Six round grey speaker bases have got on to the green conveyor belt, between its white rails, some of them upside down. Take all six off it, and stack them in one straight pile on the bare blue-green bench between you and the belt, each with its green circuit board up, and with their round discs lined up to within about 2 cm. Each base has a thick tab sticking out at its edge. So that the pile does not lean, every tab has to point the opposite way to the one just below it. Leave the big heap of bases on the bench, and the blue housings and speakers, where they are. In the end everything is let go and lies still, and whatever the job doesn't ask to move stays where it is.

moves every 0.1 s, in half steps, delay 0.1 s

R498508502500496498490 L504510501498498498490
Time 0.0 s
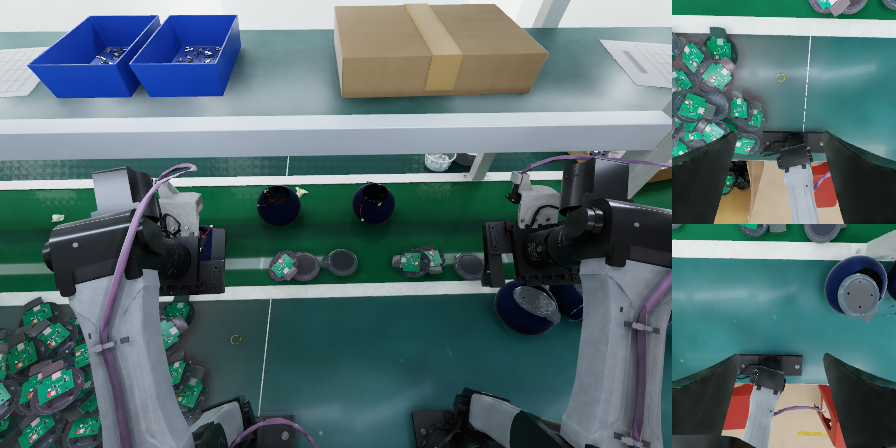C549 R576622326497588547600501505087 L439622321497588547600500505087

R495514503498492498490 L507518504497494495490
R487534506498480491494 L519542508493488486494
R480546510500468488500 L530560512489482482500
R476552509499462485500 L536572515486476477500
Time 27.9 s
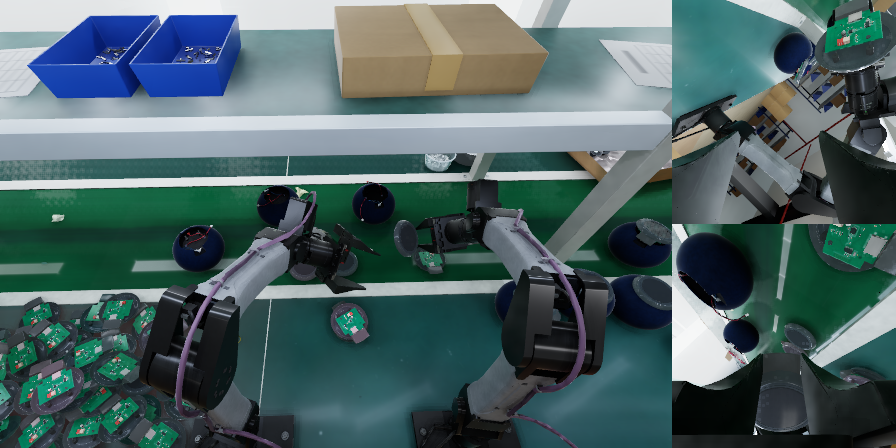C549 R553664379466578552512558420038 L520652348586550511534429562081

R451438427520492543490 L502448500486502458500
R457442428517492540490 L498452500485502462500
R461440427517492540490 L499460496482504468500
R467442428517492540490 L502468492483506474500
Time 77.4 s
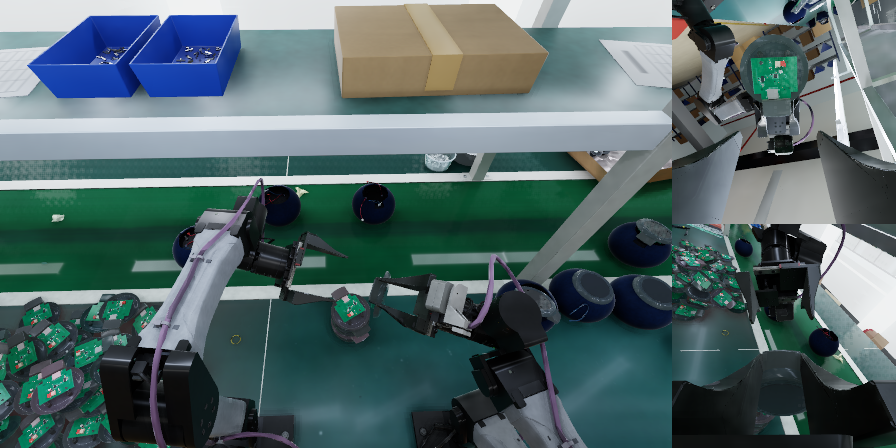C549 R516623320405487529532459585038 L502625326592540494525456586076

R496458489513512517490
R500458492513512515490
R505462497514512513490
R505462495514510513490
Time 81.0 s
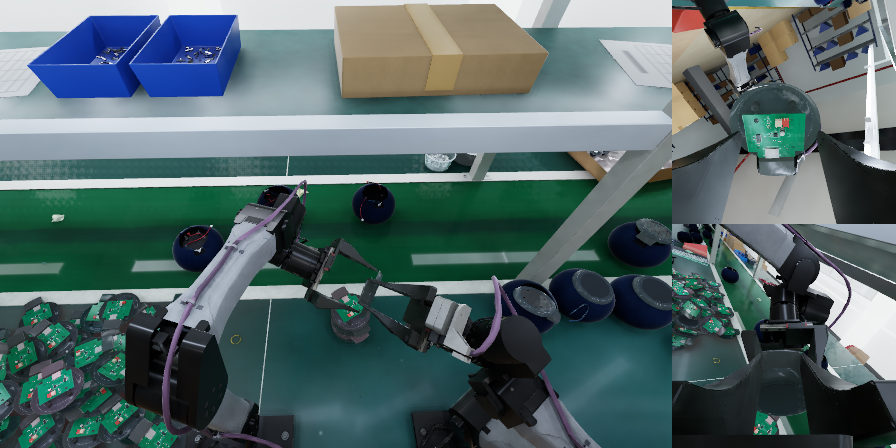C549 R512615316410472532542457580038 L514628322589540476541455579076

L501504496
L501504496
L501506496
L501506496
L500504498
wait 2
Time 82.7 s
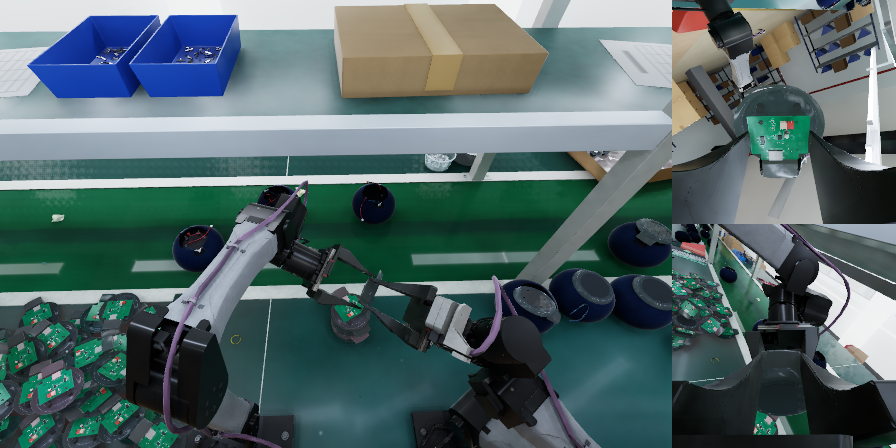C549 R512615316410472533543457579038 L514629322588541475543456579057

R498498498500498500531
R500500498500498500522
R500498500
hold
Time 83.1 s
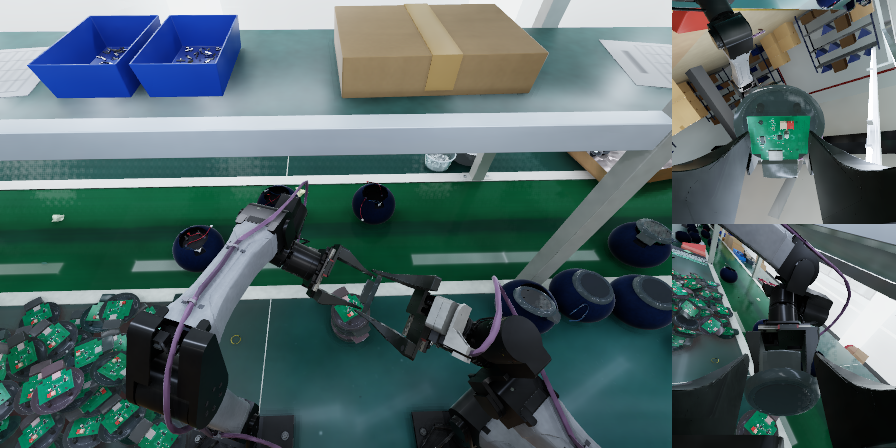C549 R512615316410472533542457580068 L514629322588541475543456579057

hold
hold
R505502503496504499519 L491498504500494500490
R511506506493506496519 L480496510500488498490
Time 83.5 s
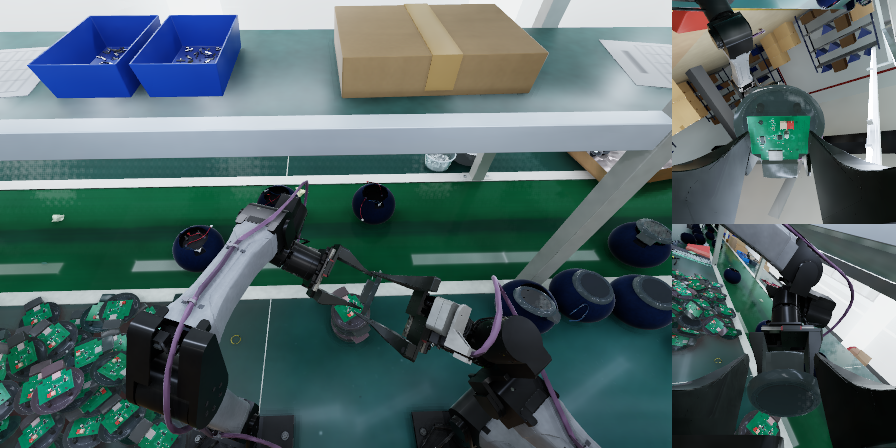C549 R511615315409473531541457580072 L514629322588541475543456579057

R526516511483514495511 L466498516502482500490
R540520516477522493500 L455500520504478503490
R549522518473530495500 L467516514510484512490
R557522523469534494500 L480534506512490523490
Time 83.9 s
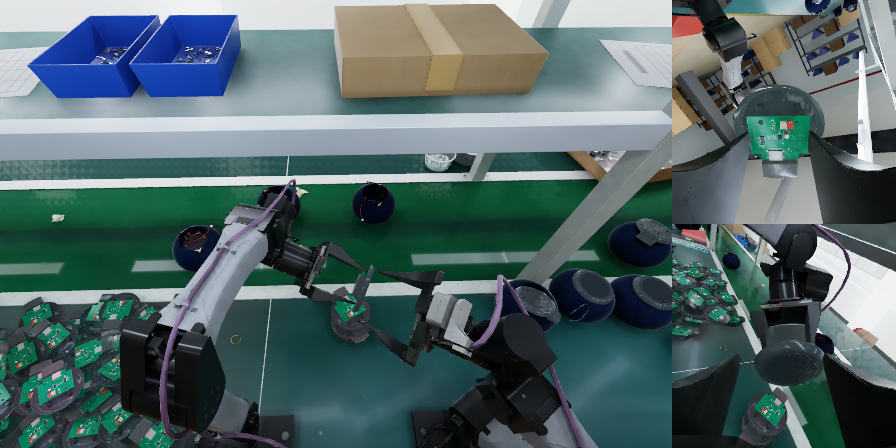C549 R515619316410482539543464583087 L510628324589541482537454581057

R562524528467538493500 L489558502515496536490
R562524528467540493500 L494572499517496546490
R560524524467538491500 L496578499518498553490
R562526527469538492500 L496580497518498554490
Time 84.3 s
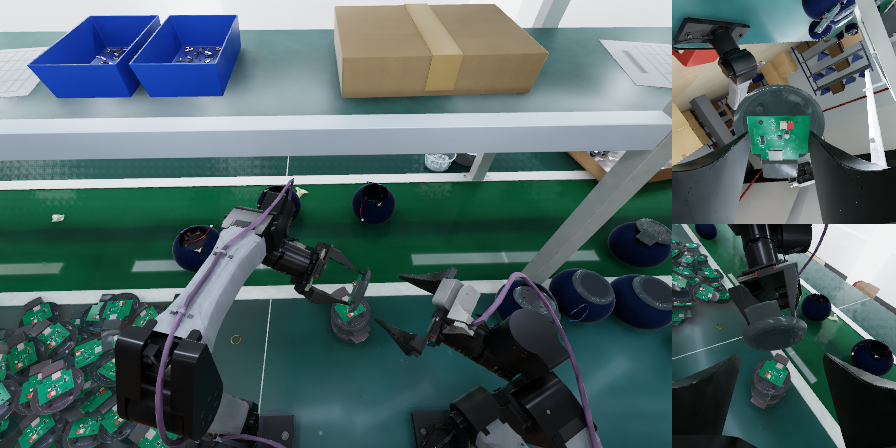C549 R524625318417499556555478581087 L509635326583555488543452576057

R562526527469538492500 L491578502520496555490
R560532526465536489500 L489574504521496557490
R558536526463534489500 L489566506521494557490
R558538528464534487500 L488560510524494556490
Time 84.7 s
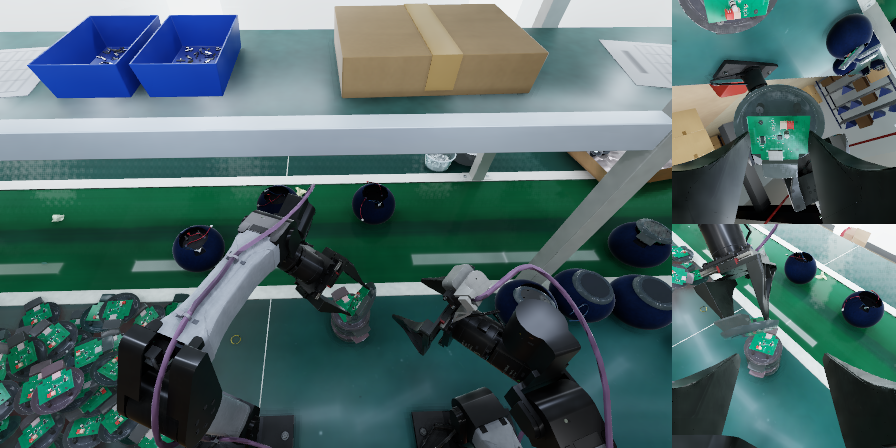C549 R534630321430516570569490571087 L511645325567574491557457569057

R557540523464532487500 L487550516528494556490
R557538523464532487500 L486542520530494555490
R560538524464532485500 L487530526532494555490
R562538525467532483500 L486524530532492555490
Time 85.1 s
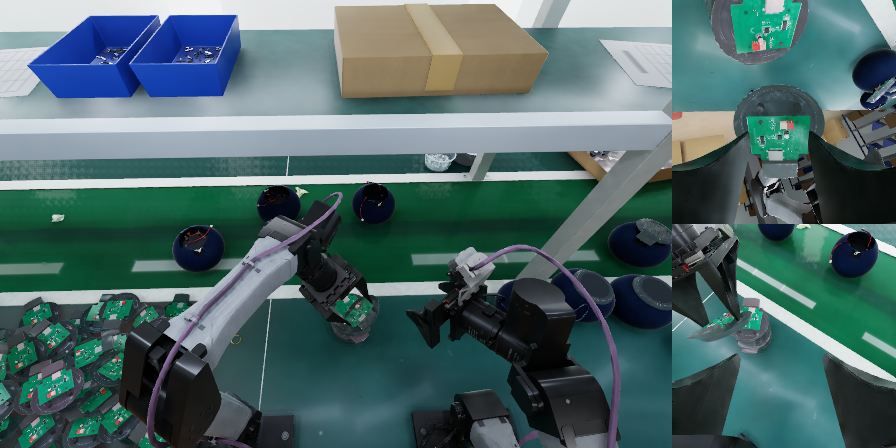C549 R542636324445537575581502559087 L512653323546589498570465562057

R563540523467532481500 L486520530530492555490
R563542521465532481500 L484516529530490557490
R568542519463532480500 L483508533532490555490
R569542520463532480500 L485500536536492556490
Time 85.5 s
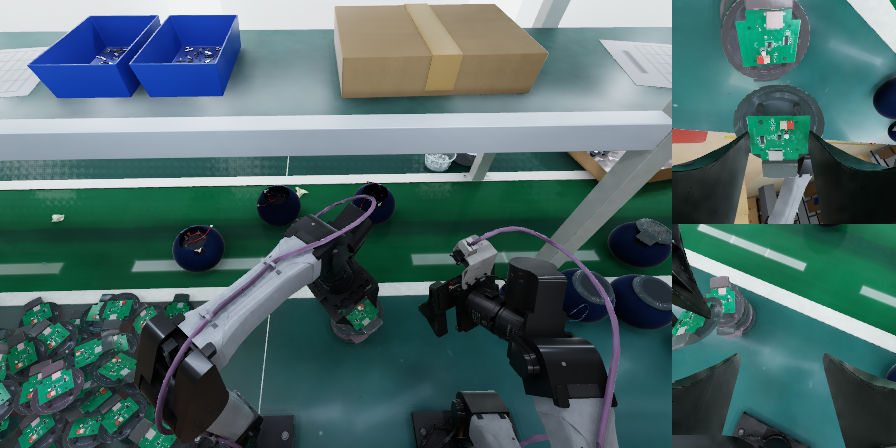C549 R551642327460556573590507543087 L513655323524597507579476556057

R570540518463532480500 L482494537536492554490
R568540516463532479500 L484490538538492554490
R566538515465530479500 L484486538537492548490
R561534510469528482500 L486484538535492541490
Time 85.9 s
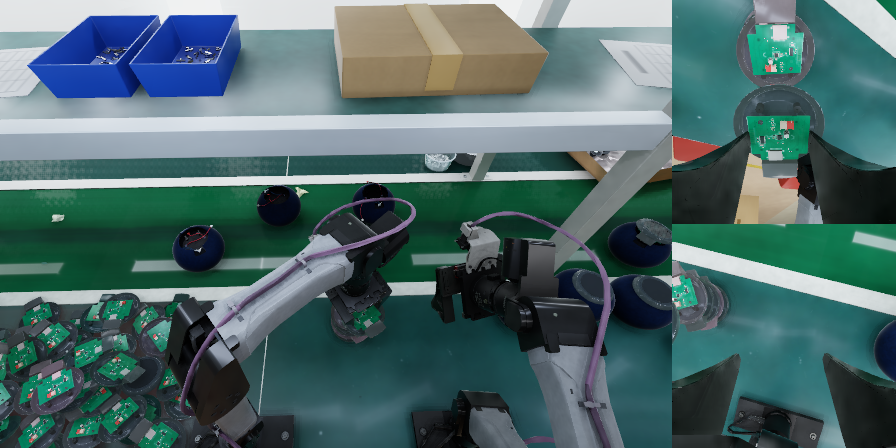C549 R560648330476574563596508527087 L514655324499598518585492551057

R554528507474526485500 L484484538532492533490
R544524503478522488500 L485486536528492524490
R538518501482518488500 L486488532523492517490
R533516500484516489500 L486490528520494514490
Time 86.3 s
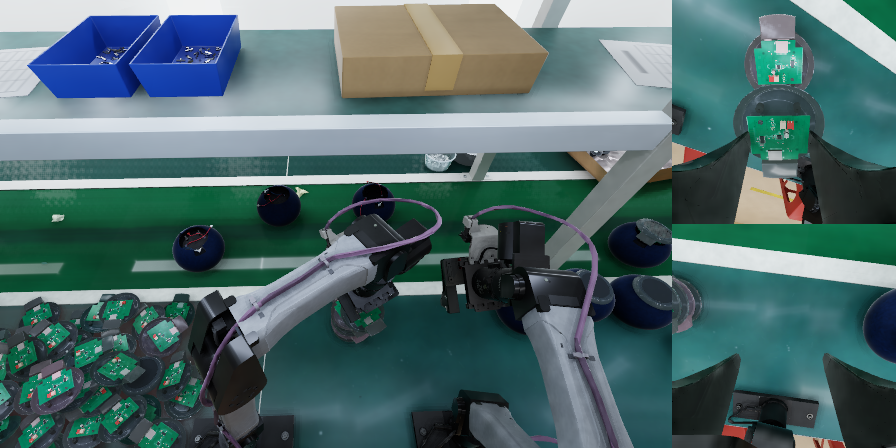C549 R567653332487584553599506514087 L513654325485595526586499551057

R531516498485514491500 L489492522516494513490
R529514498485514491500 L490492520516496513490
R523510496489510494500 L490492520515496509490
R521510498489510494500 L491492516513496507490
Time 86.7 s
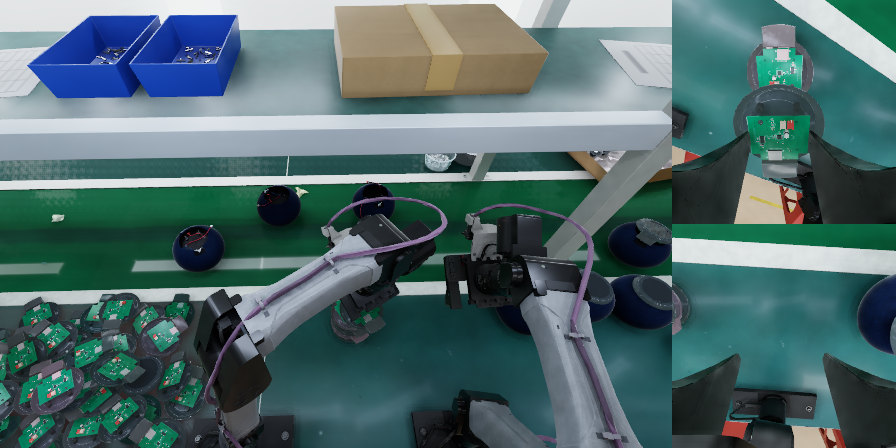C549 R570654333493587548600504508087 L513653327482594529586501552057

R523512496489510494500 L491494515511496506490
R519510498489508494500 L491494513509496506490
R515508495493506495500 L494494511507498504490
R511506494495504495500 L496496507
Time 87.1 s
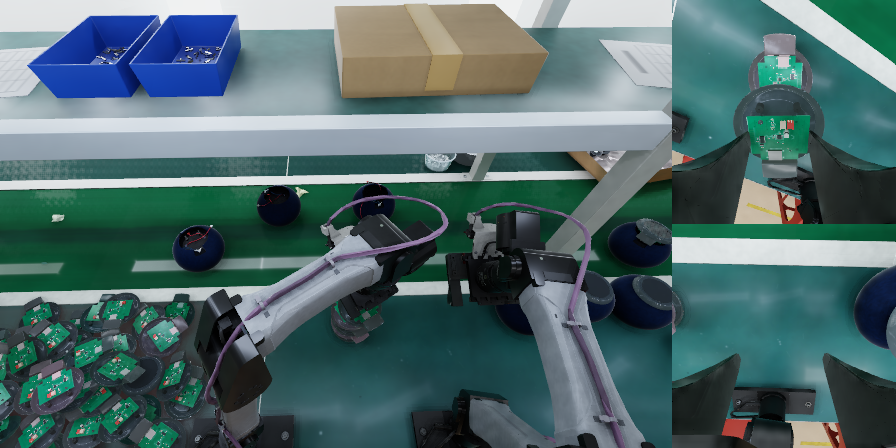C549 R571655333495589545600503505087 L512653328479592533585500553057

R511504494497504495500
R509504494497504495500
R509504494497502495500
R507504495
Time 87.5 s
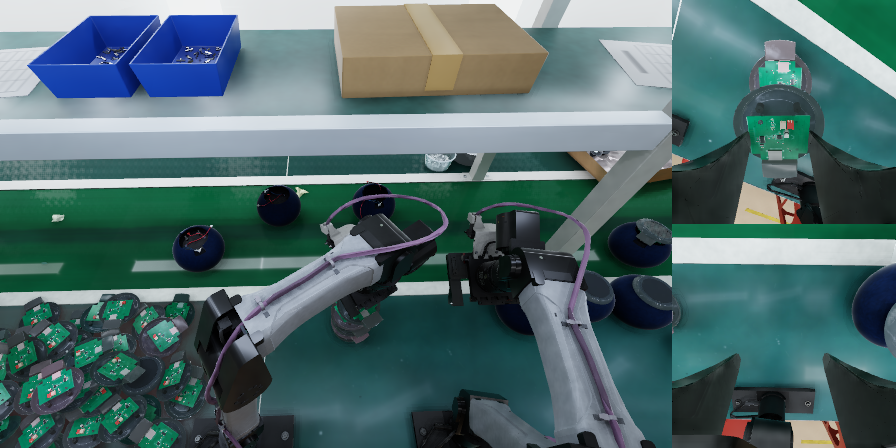C549 R572656333496589545600502504087 L512652329478591534585500553057

R505504495
R503504496
R502502498
R500502498
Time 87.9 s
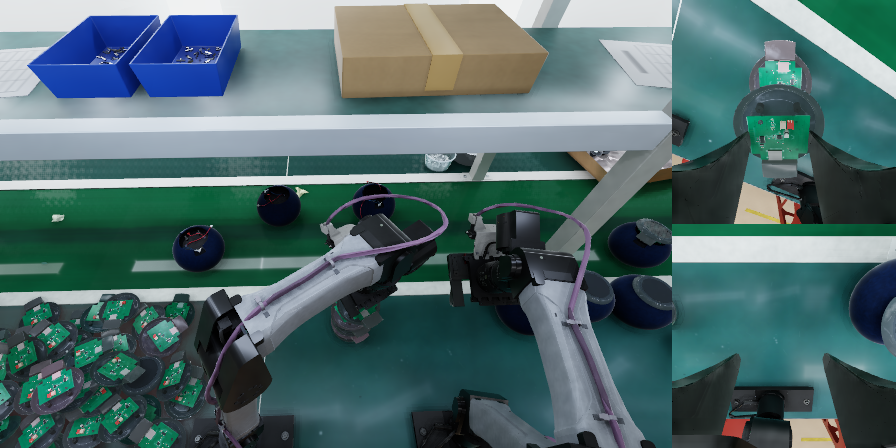C549 R573656333498590544600501503087 L512652329478591534585500553057

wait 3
L499508504
L496516509502500498490
L486538518505502497490
L473558523507502497490
L464556519
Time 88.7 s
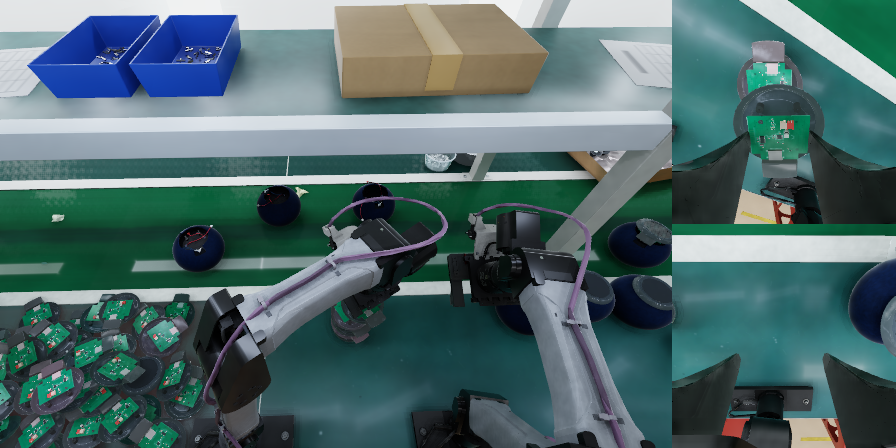C549 R573656333498590544600501503087 L514657331482591537585496553057

L460546517503502505490
L467536510498502508490
L471532504496502511490
L477526504496502511490
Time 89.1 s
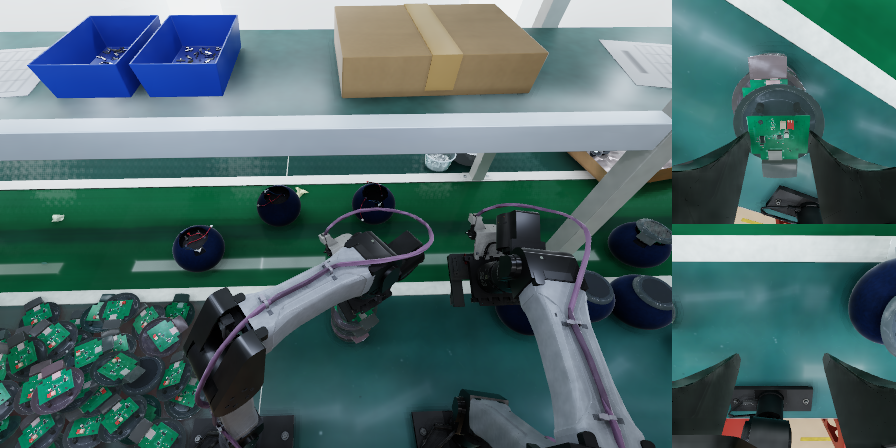C549 R573656333498590544600501503087 L512664333482591537585496552057

L479528504496500511490
L479526502496500511490
L479524502496500509490
L479520502496500507490
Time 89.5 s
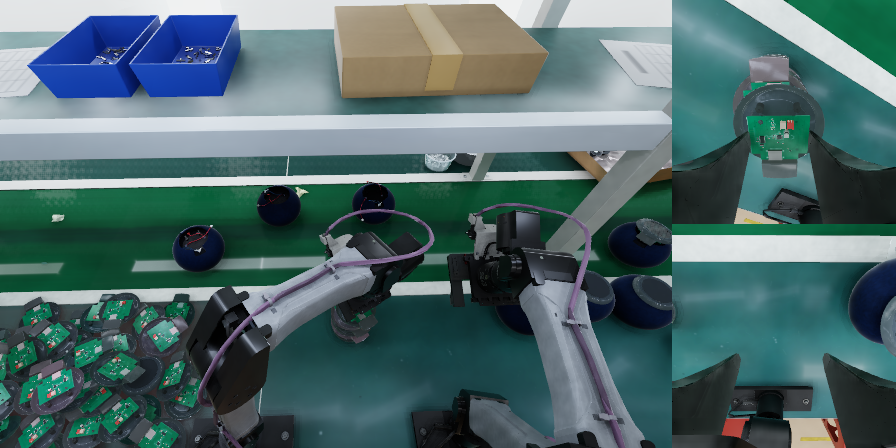C549 R573656333498590544600501503087 L511666333480591537586498551057

L479518502496500507490
L481516502496500507490
L481516502496500507490
L485514503497500505490
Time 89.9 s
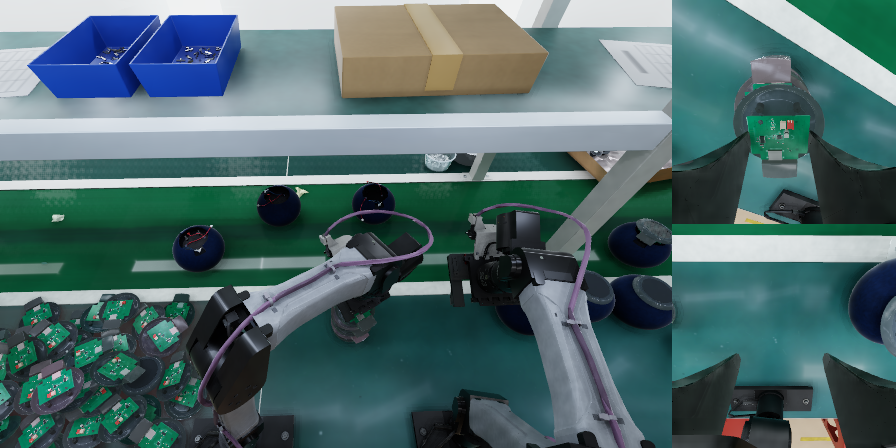C549 R573656333498590544600501503087 L510666333479591536586499551057

L489510502
L496506501500500502524
L498502500500500500524
L500500500500500500517
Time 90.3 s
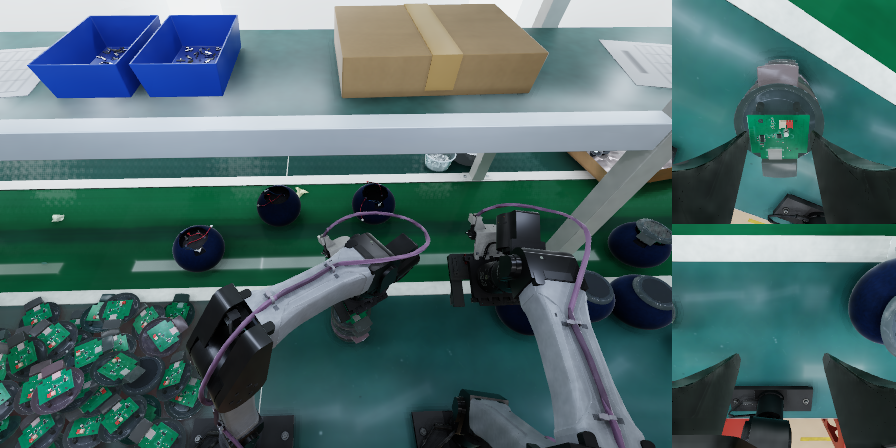C549 R573656333498590544600501503087 L509668333478591535586501551071

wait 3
L500476500505500493500
L502452500511500486500
L494426501518496479500
L486402499522494472500
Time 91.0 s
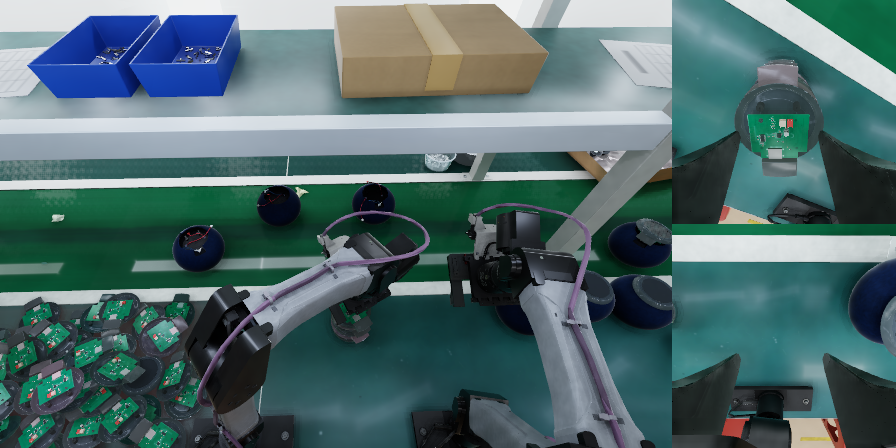C549 R573656333498590544600501503087 L509666333479591537586499551080

L456426497516484481507
L432462495505476493507
L434492491498476500500
L431506488495474503500
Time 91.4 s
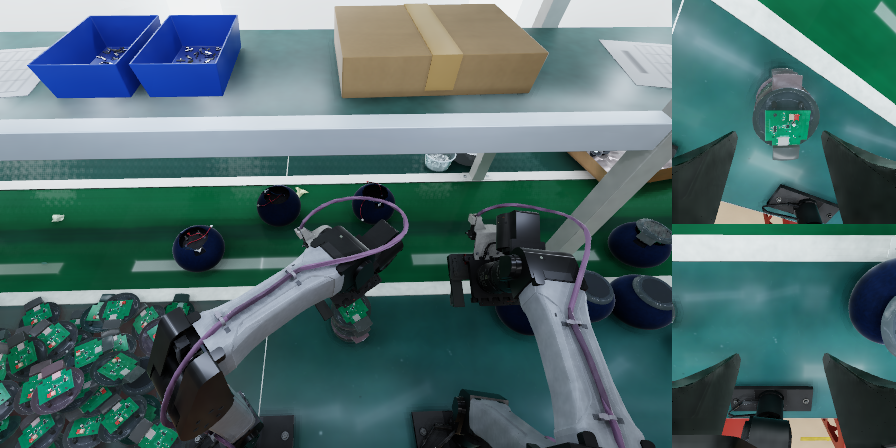C549 R573656333498590544600501503087 L502657334483589542582489557086

L425504487496472501500
L413502487496470501500
L435496489498476500500
L445498487498478500500
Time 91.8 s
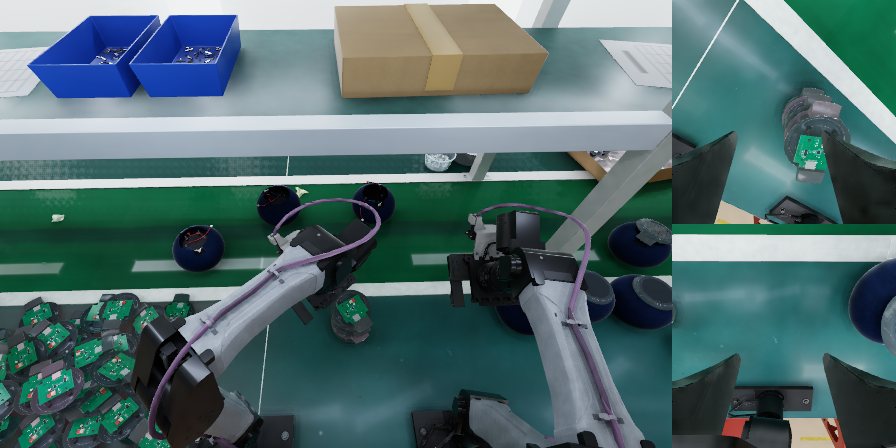C549 R573656333498590544600501503087 L489660333474590535573495568086

L449500488498480502500
L449500488496480501500
L457496490498482500500
L465496489500486500500
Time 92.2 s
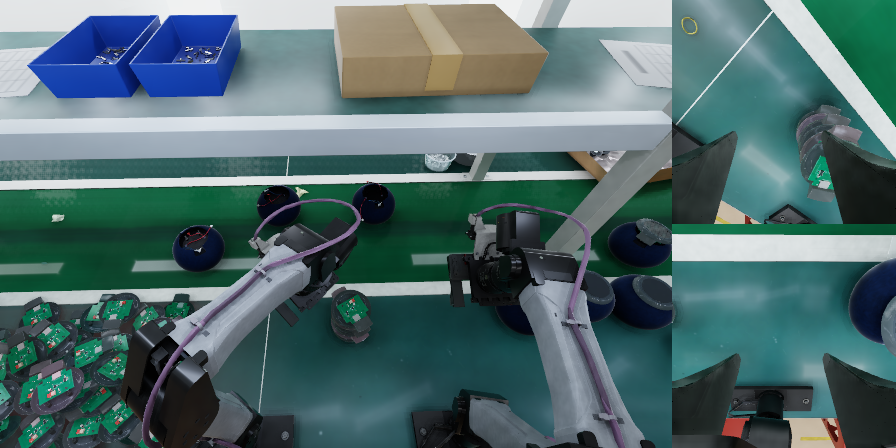C549 R573656333498590544600501503087 L481661332469591529566499575086

L472494488500488498500
L480492490502492498500
L482492490502492498500
L482492490502492498500
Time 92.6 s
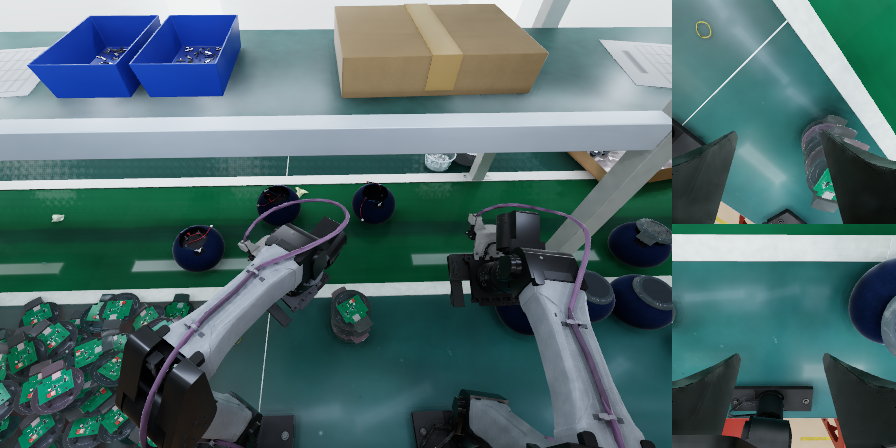C549 R573656333498590544600501503087 L477662332467591526563500578086

L480494490500492500500
L480494490500492500500
L482494490500492500500
L485492491502494498500
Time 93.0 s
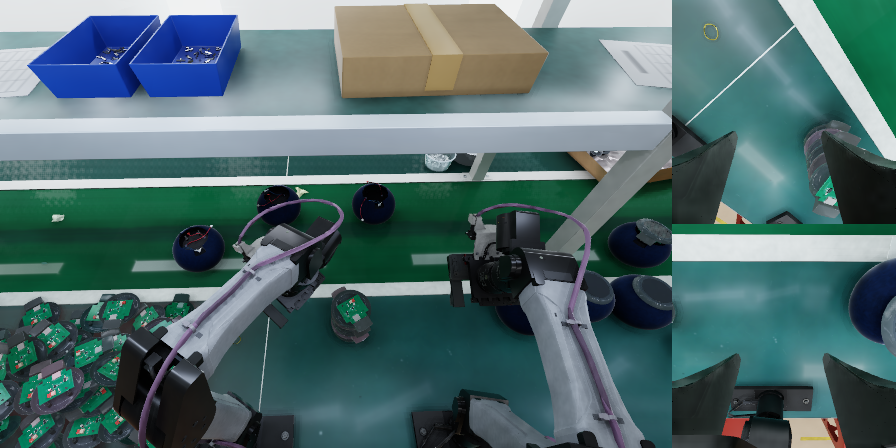C549 R573656333498590544600501503087 L474663332465591524560502580086

L491490492
L493490493
L495490493
L495490493
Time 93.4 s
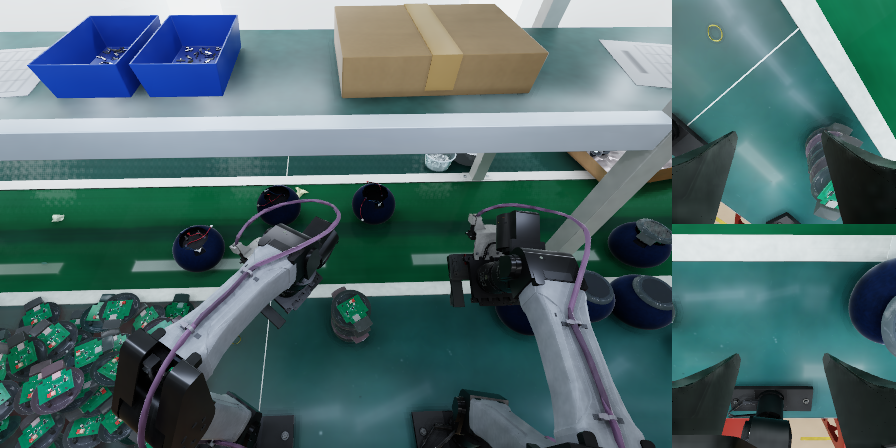C549 R573656333498590544600501503087 L473663331465591524559502581086

L497490495
L497492495
L499496496
hold
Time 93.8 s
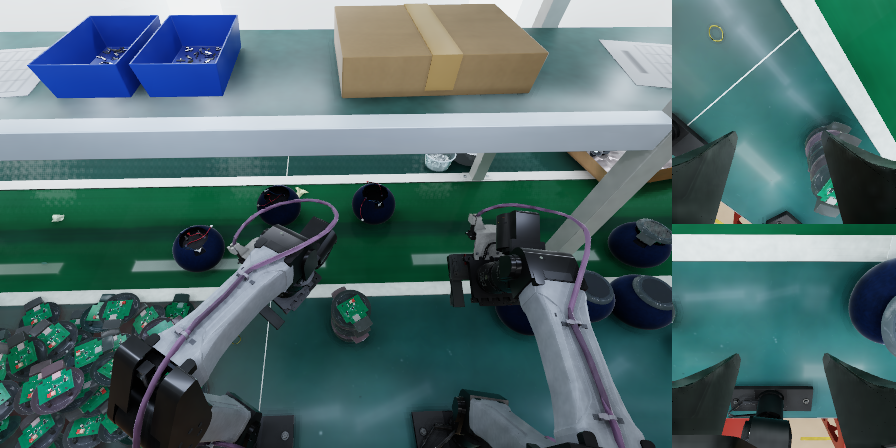C549 R573656333498590544600501503087 L473662331466591525559500581086

hold
hold
hold
hold
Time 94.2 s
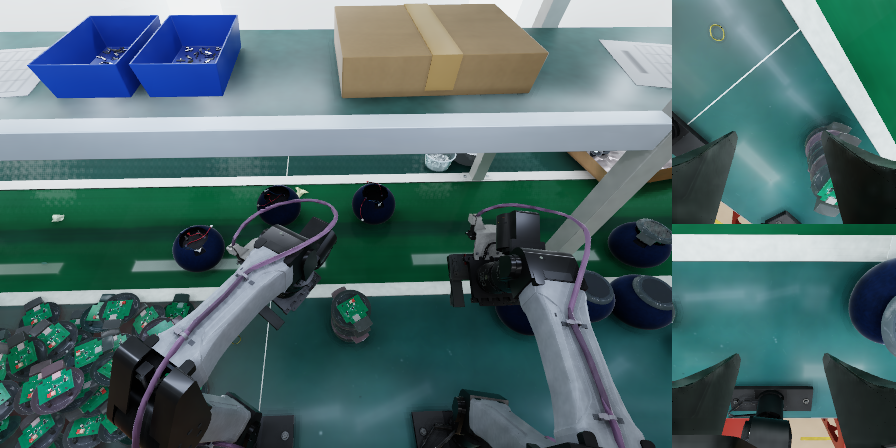C549 R573656333498590544600501503087 L473661331466591525558500581086

hold
hold
hold
hold
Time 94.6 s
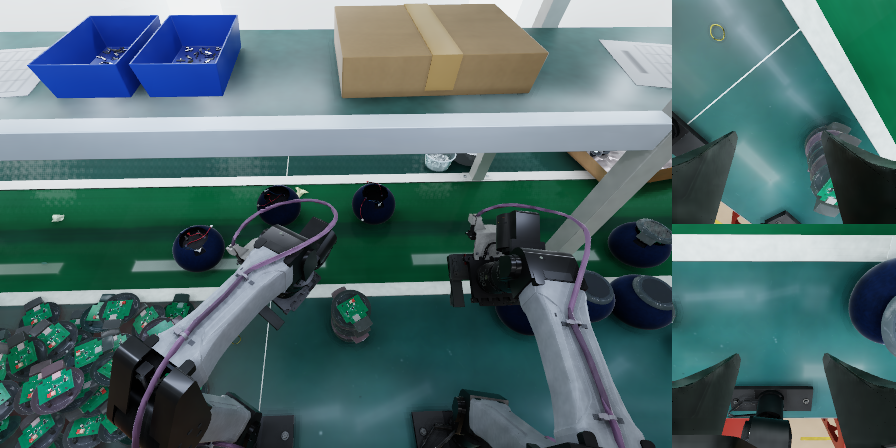C549 R573656333498590544600501503087 L473661331466591524558500581086

hold
hold
hold
hold
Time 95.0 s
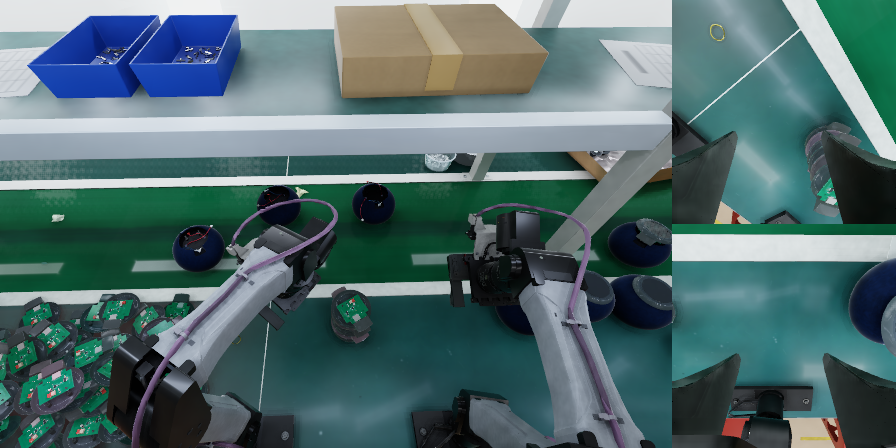C549 R573656333498590544600501503087 L473661331466591524558500581086

hold
hold
hold
hold
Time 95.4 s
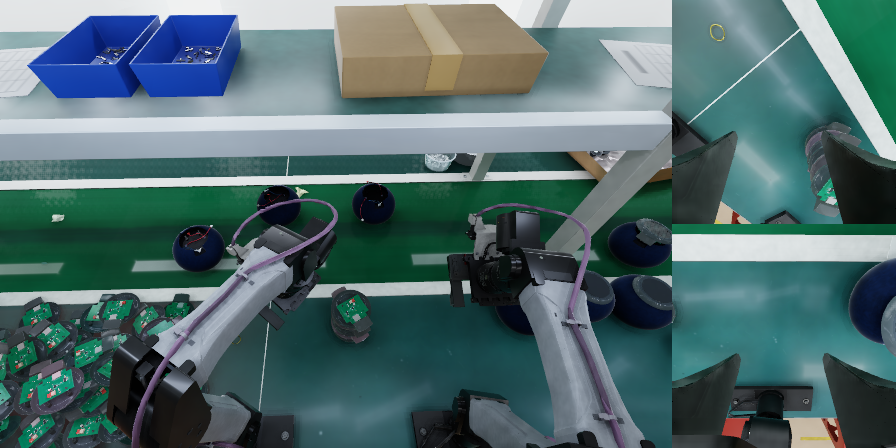C549 R573656333498590544600501503087 L473661331466591524558500581086

done
